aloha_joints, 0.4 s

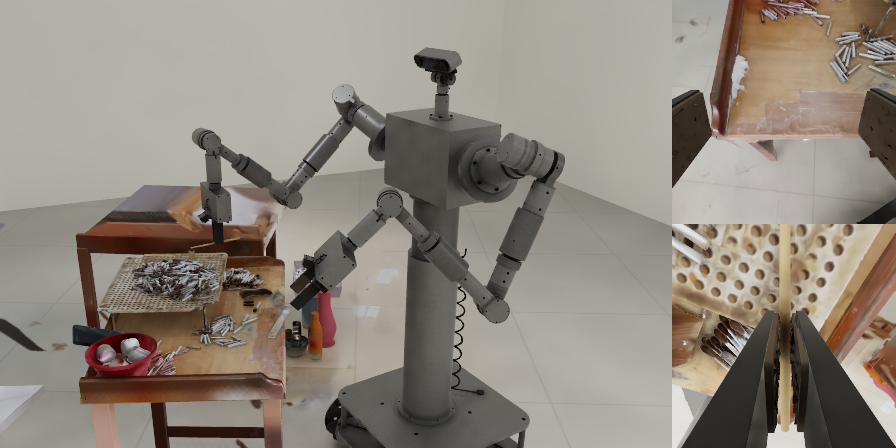R joints 142 -97 -65 -82 0 130 4, 585 -326 133, -1 -1 -100, -5 -100 1, 5. L joints 59 108 -82 -114 -5 90 -8, 607 228 187, 63 -32 -71, -45 -89 -1, 78. Torso joints 167. Base. Camera 1250 1480 872, -48 -81 -34, -86 51 0
[1.037, 1.893, -1.432, -1.985, -0.094, 1.579, -0.142, 1.00, 2.486, -1.694, -1.131, -1.425, 0.000, 2.265, 0.078, 0.06, 0.167, 0.000, 0.000, 0.000]

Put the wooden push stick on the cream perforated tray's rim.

[1.037, 1.893, -1.432, -1.985, -0.094, 1.579, -0.142, 1.00, 2.626, -1.619, -0.990, -1.108, -0.123, 2.101, 0.331, 0.00, 0.167, 0.000, 0.000, 0.000]
